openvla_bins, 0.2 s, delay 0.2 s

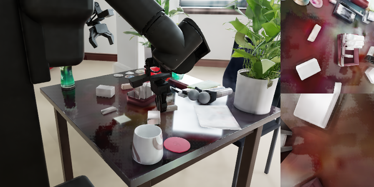R 92 61 1071, 10 91 41, -36 -35 86, 21. L -181 -234 1277, 33 94 10, -62 29 -73, 107. Camera 475, 0 -93 -37

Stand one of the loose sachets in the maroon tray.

128 128 128 129 128 128 39 128 128 128 128 128 128 255
